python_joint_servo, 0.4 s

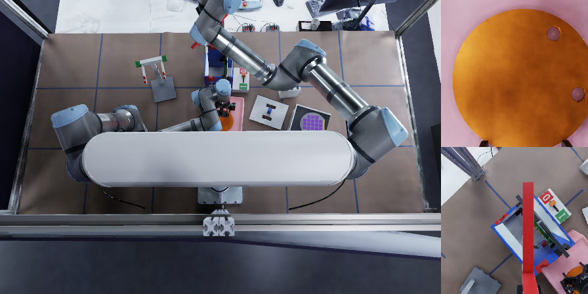R joints 58 3 61 -126 126 84, 648 33 535, -1 0 -100, -68 -73 1, 14. L joints -27 -145 -85 -83 -109 120, 409 -25 110, 0 0 -100, 16 99 0, 74. Camera -141 -15 1607, 21 1 -98, -1 -100 -1
right.servo_j([1.014, 0.047, 1.063, -2.207, 2.193, 1.462])
right.gripper.move(0.014)
left.servo_j([-0.469, -2.528, -1.490, -1.443, -1.896, 2.087])
left.gripper.move(0.074)

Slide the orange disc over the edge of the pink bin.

right.gripper.move(0.000)
left.servo_j([-0.430, -2.512, -1.532, -1.423, -1.866, 2.201])
